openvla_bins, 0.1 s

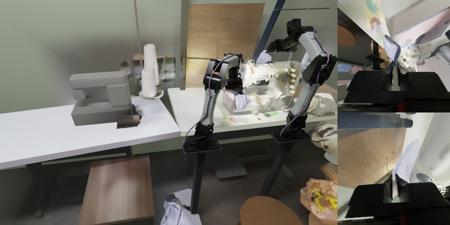R 647 -401 1243, -16 10 98, 3 99 -10, 9. L 451 -128 1205, 27 69 67, 21 -72 66, 9. Camera 767, -1 -82 -57

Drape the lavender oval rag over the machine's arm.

128 133 124 128 129 126 0 127 126 135 128 126 127 0
